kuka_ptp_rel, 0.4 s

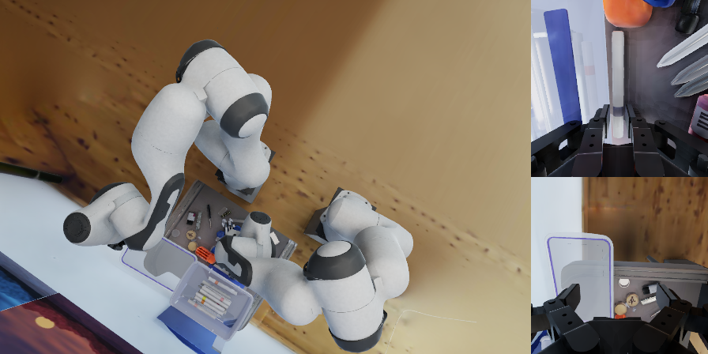R joints -9 -24 -17 -153 -9 129 26, 347 -400 225, 0 0 -100, -100 1 0, 85. L joints 1 23 -47 -151 117 128 -102, 353 -48 28, 71 5 -71, -71 6 -70, 19. Camera 139 -35 1259, -14 -8 -99, -49 87 0

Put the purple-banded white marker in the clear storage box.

R: GRIP(85.0)
L: PTP_REL {A1 -0.17, A2 0.39, A3 0.06, A4 0.03, A5 0.58, A6 -0.42, A7 -0.03}
L: GRIP(14.1)
